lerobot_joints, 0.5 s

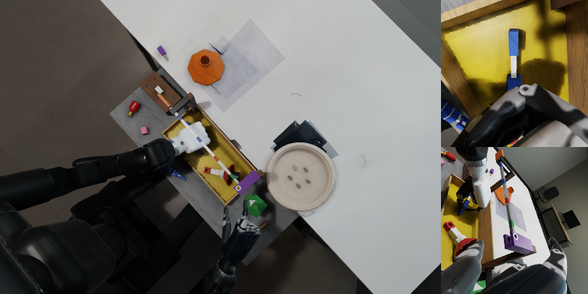R joints -8 -21 0 -15 -23 -10 3, 422 -136 179, 47 86 -21, 58 -12 80, 84, tips -22 61 178, -19 162 184, -23 87 125, -40 84 125, -57 84 116. L joints -29 1 -20 3 93 4 -59, 449 77 -32, -5 -15 -99, 98 -20 -2, 16, tips 21 100 168, 22 143 173, 26 104 118, 46 107 114, 62 108 107. Camera 437 -63 1102, 6 8 -100, 80 -61 0
{"right_j1.pos": -8.2, "right_j2.pos": -20.6, "right_j3.pos": 0.5, "right_j4.pos": -14.8, "right_j5.pos": -23.1, "right_j6.pos": -10.2, "right_j7.pos": 2.7, "right_grip.pos": 93, "right_thumb_x.pos": -21.6, "right_thumb_y.pos": 61.5, "right_thumb_z.pos": 177.5, "right_index_x.pos": -18.8, "right_index_y.pos": 161.5, "right_index_z.pos": 183.7, "right_middle_x.pos": -22.6, "right_middle_y.pos": 86.9, "right_middle_z.pos": 125.2, "right_ring_x.pos": -39.7, "right_ring_y.pos": 83.9, "right_ring_z.pos": 125.0, "right_little_x.pos": -57.3, "right_little_y.pos": 83.7, "right_little_z.pos": 116.4, "left_j1.pos": -29.1, "left_j2.pos": 0.5, "left_j3.pos": -20.2, "left_j4.pos": 3.3, "left_j5.pos": 93.2, "left_j6.pos": 4.3, "left_j7.pos": -59.2, "left_grip.pos": 17, "left_thumb_x.pos": 21.4, "left_thumb_y.pos": 99.7, "left_thumb_z.pos": 168.5, "left_index_x.pos": 22.4, "left_index_y.pos": 142.9, "left_index_z.pos": 173.3, "left_middle_x.pos": 25.8, "left_middle_y.pos": 104.4, "left_middle_z.pos": 118.1, "left_ring_x.pos": 46.3, "left_ring_y.pos": 106.8, "left_ring_z.pos": 113.8, "left_little_x.pos": 61.7, "left_little_y.pos": 108.2, "left_little_z.pos": 107.3}

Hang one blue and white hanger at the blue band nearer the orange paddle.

{"right_j1.pos": -0.1, "right_j2.pos": -25.7, "right_j3.pos": 6.9, "right_j4.pos": -21.5, "right_j5.pos": -56.9, "right_j6.pos": -22.0, "right_j7.pos": -20.7, "right_grip.pos": 64, "right_thumb_x.pos": -18.6, "right_thumb_y.pos": 70.5, "right_thumb_z.pos": 178.7, "right_index_x.pos": -17.9, "right_index_y.pos": 150.3, "right_index_z.pos": 187.4, "right_middle_x.pos": -22.6, "right_middle_y.pos": 86.9, "right_middle_z.pos": 125.2, "right_ring_x.pos": -39.7, "right_ring_y.pos": 83.9, "right_ring_z.pos": 125.0, "right_little_x.pos": -57.3, "right_little_y.pos": 83.7, "right_little_z.pos": 116.4, "left_j1.pos": -31.9, "left_j2.pos": 1.9, "left_j3.pos": -14.7, "left_j4.pos": -4.7, "left_j5.pos": 70.5, "left_j6.pos": -4.1, "left_j7.pos": -71.1, "left_grip.pos": 0, "left_thumb_x.pos": 21.4, "left_thumb_y.pos": 99.6, "left_thumb_z.pos": 168.5, "left_index_x.pos": 22.4, "left_index_y.pos": 142.9, "left_index_z.pos": 173.3, "left_middle_x.pos": 25.8, "left_middle_y.pos": 104.4, "left_middle_z.pos": 118.1, "left_ring_x.pos": 46.3, "left_ring_y.pos": 106.8, "left_ring_z.pos": 113.8, "left_little_x.pos": 61.7, "left_little_y.pos": 108.2, "left_little_z.pos": 107.3}
